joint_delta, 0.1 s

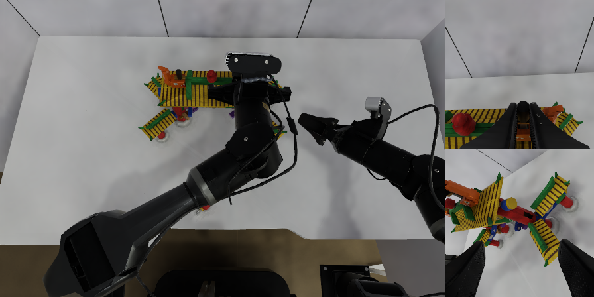R joints -5 77 -43 81 44 -50, 346 -188 199, 63 64 -43, 14 -65 -75, 68. L joints -58 119 -117 58 65 -68, 424 -45 264, 87 1 -48, -1 -100 -5, 10. Camera 121 4 750, 29 0 -96, 0 -100 0

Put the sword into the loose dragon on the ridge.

R500500500500500500501 L503493529508479476490
